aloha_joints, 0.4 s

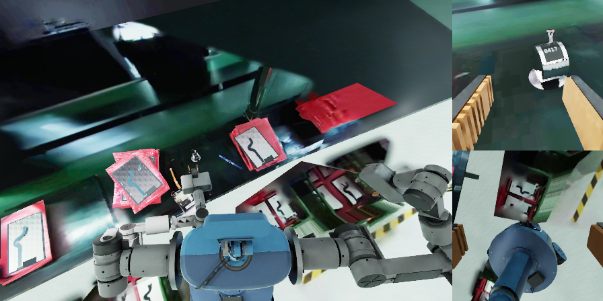R joints 65 9 -113 -57 -130 -92, 213 -489 374, 26 2 -96, -67 -72 -19, 68. L joints 51 81 -87 31 91 -95, 461 182 72, 92 20 -32, 18 -98 -10, 40. Camera -81 23 1202, 49 -1 -87, -4 -100 -1
[0.894, 1.417, -1.515, 0.543, 1.593, -1.651, 0.59, 1.136, 0.152, -1.971, -1.000, -2.270, -1.606, 1.00]

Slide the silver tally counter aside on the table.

[0.841, 1.459, -1.465, 0.437, 1.530, -1.730, 0.59, 1.136, 0.152, -1.971, -1.000, -2.270, -1.606, 1.00]
